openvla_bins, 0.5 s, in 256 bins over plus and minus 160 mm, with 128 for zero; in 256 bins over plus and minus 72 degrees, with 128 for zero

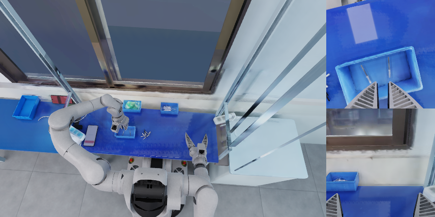R 216 175 1286, 3 -64 77, 100 5 1, 119. L -284 144 1421, -1 45 89, -96 -26 11, 15. Camera 1415, 1 -46 -89

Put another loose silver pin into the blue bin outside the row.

128 128 128 128 128 128 253 214 153 124 127 145 161 37
